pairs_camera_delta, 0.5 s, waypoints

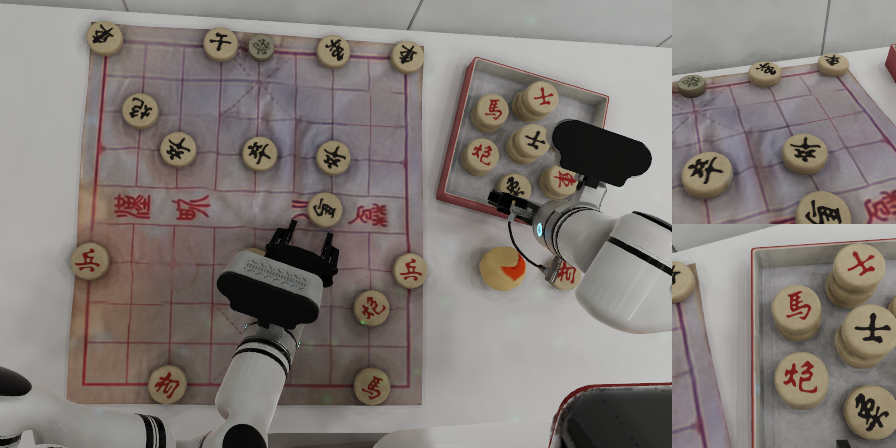R 238 -23 852, 0 -17 99, 95 31 6, 57. L -35 18 840, 16 -55 82, 94 34 5, 42. Camera 870, 11 -17 -98

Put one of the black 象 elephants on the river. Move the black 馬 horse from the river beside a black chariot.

R: position x=-2 y=-2 z=+4 rotation rx=+0.0 ry=+0.4 rz=+1.9 grip=+1 | L: position x=+2 y=+13 z=+0 rotation rx=+0.1 ry=-0.1 rz=-0.2 grip=-1
